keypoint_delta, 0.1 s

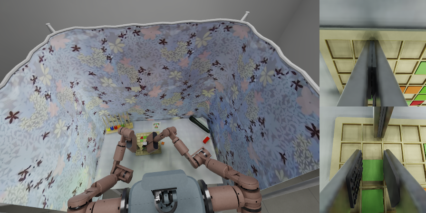R -177 1192 529, -60 80 0, -8 -6 99, 22. L -231 1199 534, 21 98 3, -10 -1 100, 0. Camera 1220, -2 77 64, 100 3 0

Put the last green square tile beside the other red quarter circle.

R507502497499501513501502491 L500500500500500500500500500
